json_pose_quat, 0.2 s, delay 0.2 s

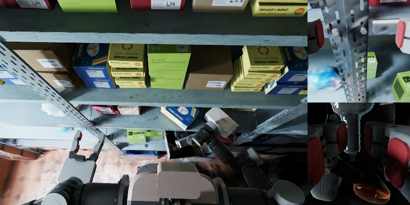R 347 -114 36, 23 5 -97, 34 -94 3, 35. L 289 408 365, 95 -6 -30, -8 -100 -5, 106. Camera 44 54 1397, 39 3 -92, 3 -100 -1
{"right": {"position": [0.347, -0.114, 0.036], "rotation": [0.007, -0.978, -0.173, -0.117], "gripper": 0.035}, "left": {"position": [0.289, 0.408, 0.365], "rotation": [0.000, 0.804, -0.046, 0.593], "gripper": 0.106}}

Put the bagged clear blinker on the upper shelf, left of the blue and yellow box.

{"right": {"position": [0.347, -0.114, 0.034], "rotation": [0.004, -0.978, -0.176, -0.113]}, "left": {"position": [0.290, 0.408, 0.365]}}
